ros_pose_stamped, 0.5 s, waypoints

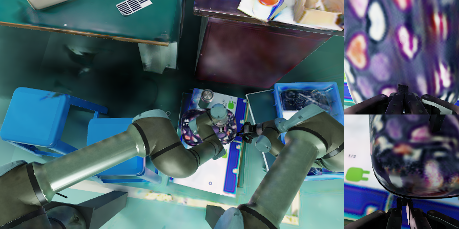R 497 -389 188, -5 40 -91, 99 11 0, 10. L 529 -264 240, 3 -26 -96, 99 11 0, 1. Camera 230 1 1530, 24 3 -97, 14 -99 1
right_pose: {position: {x: 0.4971, y: -0.3886, z: 0.1879}, orientation: {x: -0.652, y: -0.729, z: -0.137, w: 0.157}}
right_gripper: {position: 0.0100}
left_pose: {position: {x: 0.5289, y: -0.2642, z: 0.2395}, orientation: {x: 0.659, y: 0.740, z: -0.089, w: 0.099}}
left_gripper: {position: 0.0008}

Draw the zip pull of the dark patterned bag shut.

right_pose: {position: {x: 0.5287, y: -0.3849, z: 0.1879}, orientation: {x: -0.653, y: -0.728, z: -0.138, w: 0.157}}
right_gripper: {position: 0.0001}
left_pose: {position: {x: 0.5288, y: -0.2642, z: 0.2395}, orientation: {x: 0.659, y: 0.740, z: -0.088, w: 0.099}}
left_gripper: {position: 0.0000}
